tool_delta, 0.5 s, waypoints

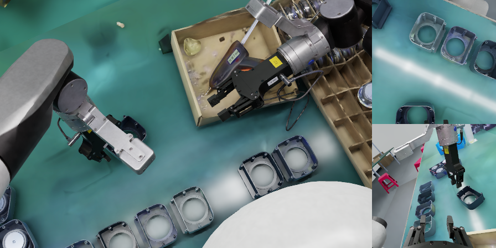R 64 905 309, -83 21 -52, -37 50 78, 36. L -144 995 252, 20 97 -16, -62 0 -79, 25. Camera 1074, 0 96 29, 100 0 0

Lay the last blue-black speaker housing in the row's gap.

R498500500500500501501 L489498499499500506501
